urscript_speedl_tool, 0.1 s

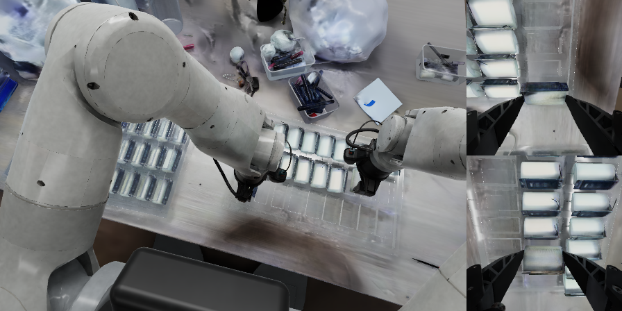R 347 745 234, 0 100 0, 28 0 96, 68. L 38 745 224, 0 100 1, -28 1 -96, 68. Camera 815, 0 93 37, 100 0 0

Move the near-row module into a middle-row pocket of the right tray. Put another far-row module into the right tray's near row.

speedl(in_tool([0.004, 0.004, 0.049, 0.00, 0.00, 0.00]), a=5) # right
rq_move(75) # right
speedl(in_tool([-0.001, -0.003, 0.050, 0.00, 0.00, 0.00]), a=5) # left
rq_move(75) # left
